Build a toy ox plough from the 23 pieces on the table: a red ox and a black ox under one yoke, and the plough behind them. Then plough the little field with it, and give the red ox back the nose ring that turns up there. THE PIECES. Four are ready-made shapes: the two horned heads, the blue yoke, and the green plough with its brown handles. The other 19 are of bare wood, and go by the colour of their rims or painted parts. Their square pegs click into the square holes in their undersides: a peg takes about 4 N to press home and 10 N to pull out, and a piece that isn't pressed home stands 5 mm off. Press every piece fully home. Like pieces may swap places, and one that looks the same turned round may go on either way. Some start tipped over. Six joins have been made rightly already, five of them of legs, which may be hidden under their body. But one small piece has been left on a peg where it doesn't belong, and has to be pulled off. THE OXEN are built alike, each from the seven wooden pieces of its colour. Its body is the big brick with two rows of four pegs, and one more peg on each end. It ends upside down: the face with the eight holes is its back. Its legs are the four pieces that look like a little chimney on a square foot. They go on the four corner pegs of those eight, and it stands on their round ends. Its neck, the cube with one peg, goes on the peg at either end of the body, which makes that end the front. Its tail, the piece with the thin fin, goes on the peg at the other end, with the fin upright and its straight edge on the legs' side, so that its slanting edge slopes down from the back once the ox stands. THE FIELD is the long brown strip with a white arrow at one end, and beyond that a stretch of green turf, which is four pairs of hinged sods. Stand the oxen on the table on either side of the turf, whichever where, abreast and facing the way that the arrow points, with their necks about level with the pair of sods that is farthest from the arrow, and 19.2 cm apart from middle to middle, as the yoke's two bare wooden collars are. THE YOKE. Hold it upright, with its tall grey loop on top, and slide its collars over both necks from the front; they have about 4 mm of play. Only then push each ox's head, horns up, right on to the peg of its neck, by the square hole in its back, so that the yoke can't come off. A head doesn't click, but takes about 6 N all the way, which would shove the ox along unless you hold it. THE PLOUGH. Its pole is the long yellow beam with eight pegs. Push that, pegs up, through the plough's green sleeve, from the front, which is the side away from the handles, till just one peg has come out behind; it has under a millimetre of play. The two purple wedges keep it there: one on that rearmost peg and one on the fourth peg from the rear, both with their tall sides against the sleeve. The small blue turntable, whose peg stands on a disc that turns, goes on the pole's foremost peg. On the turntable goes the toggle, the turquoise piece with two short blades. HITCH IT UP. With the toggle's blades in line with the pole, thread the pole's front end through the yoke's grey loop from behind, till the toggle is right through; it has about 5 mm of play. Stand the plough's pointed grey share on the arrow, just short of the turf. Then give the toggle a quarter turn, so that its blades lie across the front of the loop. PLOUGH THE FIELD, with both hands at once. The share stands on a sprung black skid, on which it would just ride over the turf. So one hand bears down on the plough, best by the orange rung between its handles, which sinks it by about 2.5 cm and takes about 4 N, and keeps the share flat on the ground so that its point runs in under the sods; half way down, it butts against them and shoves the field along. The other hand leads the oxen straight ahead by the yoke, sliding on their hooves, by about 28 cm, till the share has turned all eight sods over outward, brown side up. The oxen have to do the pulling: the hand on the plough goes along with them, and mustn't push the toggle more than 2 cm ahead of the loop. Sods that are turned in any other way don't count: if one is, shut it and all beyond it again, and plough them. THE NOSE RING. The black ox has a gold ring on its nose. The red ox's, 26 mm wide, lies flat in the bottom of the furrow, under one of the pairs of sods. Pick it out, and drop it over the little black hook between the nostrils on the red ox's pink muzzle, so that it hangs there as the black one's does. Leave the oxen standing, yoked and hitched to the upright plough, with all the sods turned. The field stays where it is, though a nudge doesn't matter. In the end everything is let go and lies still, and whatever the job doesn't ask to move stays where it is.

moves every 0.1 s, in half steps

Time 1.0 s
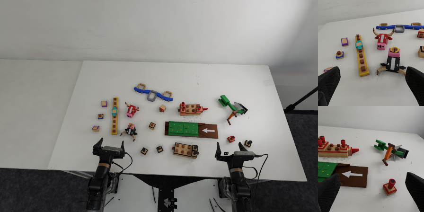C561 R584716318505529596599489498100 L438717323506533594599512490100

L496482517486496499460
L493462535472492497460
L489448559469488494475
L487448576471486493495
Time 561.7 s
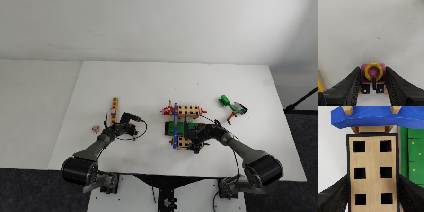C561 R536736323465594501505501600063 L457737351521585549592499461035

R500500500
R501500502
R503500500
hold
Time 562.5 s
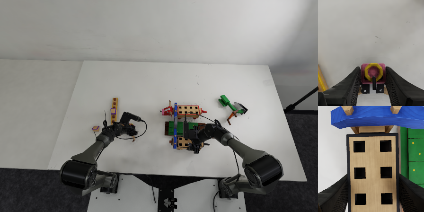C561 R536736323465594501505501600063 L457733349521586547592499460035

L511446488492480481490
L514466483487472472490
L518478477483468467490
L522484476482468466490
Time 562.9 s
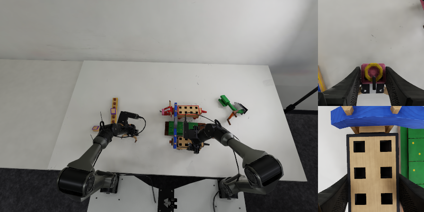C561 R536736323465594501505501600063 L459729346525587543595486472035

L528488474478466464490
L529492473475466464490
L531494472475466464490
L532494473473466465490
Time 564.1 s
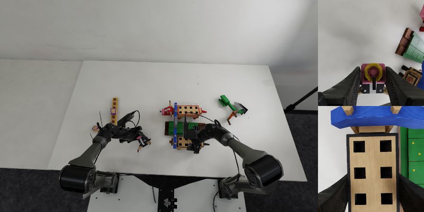C561 R536736323466594501505501600063 L471731334550584520577446535035

L535500479462472469490
L536500481462472469490
L536500483460472471490
L534500485460472471490
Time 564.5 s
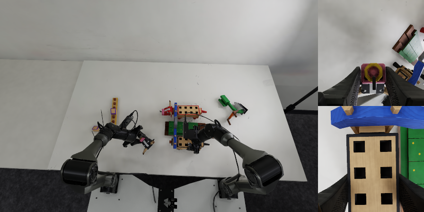C561 R536736323466594501505501600063 L475733331559580510563447556035

L534500488459472472490
L532498489459472472490
L532498489460472474490
L532498492460472474490
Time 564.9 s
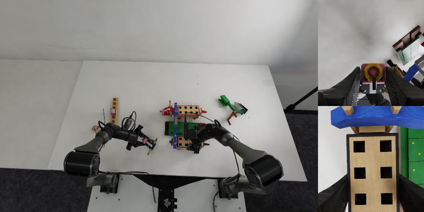C561 R536736323466594501505501600063 L478735329566575502548455575035

L530498493458472475490
L529498494458472475490
L527498495458472475490
L527498498458472475490
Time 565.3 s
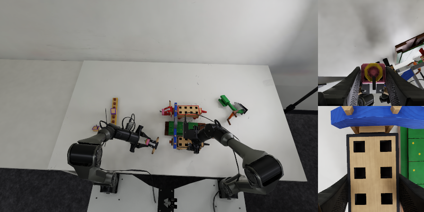C561 R536736323466594501505501600063 L481737327573568497533469589035

L527498501458472475490
L525498502457472476490
L524500504457472476490
L528498503461474478490
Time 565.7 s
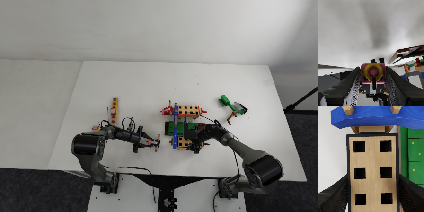C561 R536736323466594501505501600063 L484739327580560493518488598035

L532498504465474480490
L534492503476482484490
L534490503485488489490
L533486502492494491490
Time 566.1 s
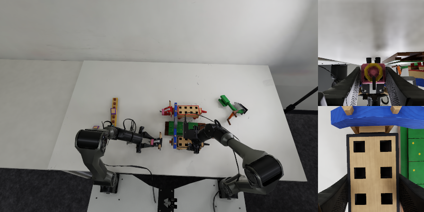C561 R536736323466594501505501600063 L488740327583555493509499600035

L530488501495496491490
L528490503496496493490
L527490504496494493490
L525490505498494494490
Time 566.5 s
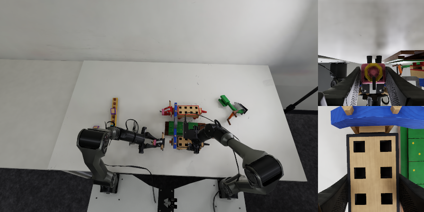C561 R536736323466594501505501600063 L491740326584554493509500600035

L518490506498494494490
L512492505498496494490
L509492505498496494490
L507492505499496496490
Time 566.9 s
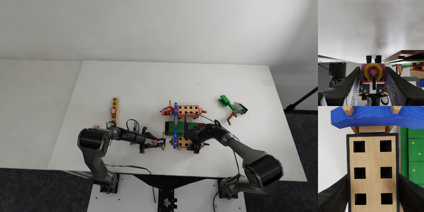C561 R536736323466594501505501600063 L492740326584554493508500600035

L508490506
L508490506
L508490504499496496490
L509490505498496494490
L509490505498496494490
L508488506498496494490
L507488505498496494490
L507488505499496496490
L509488505499498496490
L509490505499498496490
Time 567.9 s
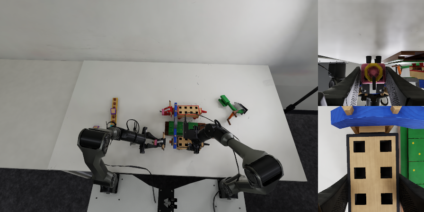C561 R536736323466594501505501600063 L492740326584554493508501600035

L508488506501498494490
L508488506501498494490
L508488506501498494490
L508488506501498494490
L508488506501498494490
L508488506501498494490
L507490505
L507490505
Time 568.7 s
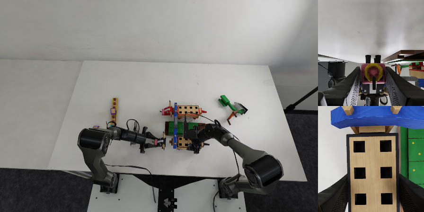C561 R536736323466594501505501600063 L493740327584554493507501600035

L504494502
L504494502
L504496502
L503496500
L503496500
L503496500
L503496500
L503496500
L503496500
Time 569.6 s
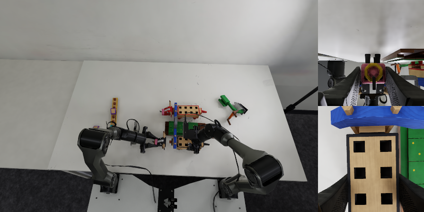C561 R536736323466594501505501600063 L493739327585553493507501600035

hold
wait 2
L507498502
L513498503
L513498503
